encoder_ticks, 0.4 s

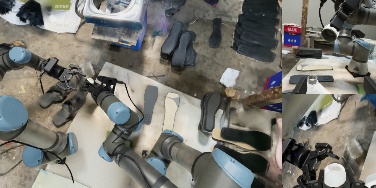R joints -28 -72 -138 -5 82 63, 380 43 321, 53 63 -56, 13 -72 -69, 36. L joints -66 -106 -107 -138 43 165, 393 121 251, -32 -94 -8, -94 31 14, 87. Camera 162 -265 1111, 23 7 -97, 11 -99 -4
1732,1225,483,1992,2977,2763,36,1301,840,833,478,2534,3926,87

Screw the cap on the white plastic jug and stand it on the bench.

1667,1219,575,1718,3039,2323,0,1357,1167,481,1066,2482,3440,87
